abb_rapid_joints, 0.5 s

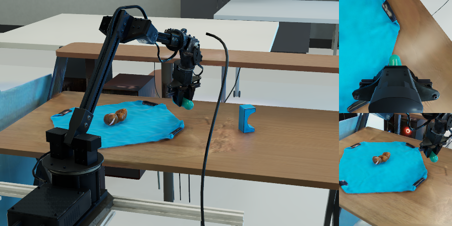R joints -13 38 -24 17 64 -73, 465 -70 51, 25 17 -95, 79 -61 9, 21. Camera -774 -407 453, 91 27 -32, 29 -96 0
MoveAbsJ [-13.3,37.9,-23.7,16.9,63.6,-72.8], vmax, fine, tool0;
g_MoveTo 21.3;

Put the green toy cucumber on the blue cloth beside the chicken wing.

MoveAbsJ [-6.8,22.9,0.8,14.3,50.6,-56.1], vmax, fine, tool0;
g_MoveTo 8.3;
